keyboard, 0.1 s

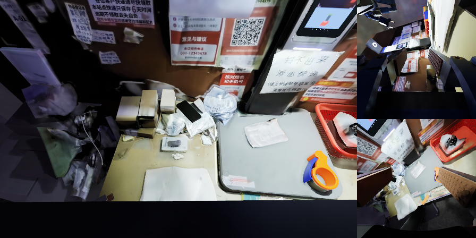R 507 221 230, 0 82 57, 78 35 -51, 75. L -257 666 142, 88 -20 44, 7 96 28, 43. Base. Head 0 53. Camera 760, 0 80 60, 100 0 0

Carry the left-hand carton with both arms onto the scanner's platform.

L> d18 r11 w4 i5 e6 j1
